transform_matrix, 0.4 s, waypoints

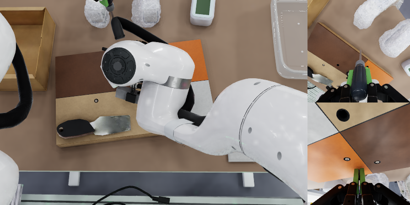R 587 40 56, 52 -13 -84, 26 97 1, 5. L 648 136 238, 0 0 -100, 79 -62 0, 27. Camera 153 0 856, 34 3 -94, 1 -100 -3
right matrix: -0.815 0.257 0.520 0.587 0.219 0.966 -0.133 0.040 -0.537 0.005 -0.844 0.056; gripper: 0.005
left matrix: 0.617 0.787 -0.004 0.648 0.787 -0.617 -0.001 0.136 -0.003 -0.003 -1.000 0.238; gripper: 0.027

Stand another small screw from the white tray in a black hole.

right matrix: -0.825 0.321 0.465 0.579 0.284 0.947 -0.150 0.025 -0.489 0.009 -0.872 0.081; gripper: 0.020
left matrix: -0.039 0.999 -0.001 0.648 0.999 0.039 0.005 0.135 0.005 -0.001 -1.000 0.239; gripper: 0.000
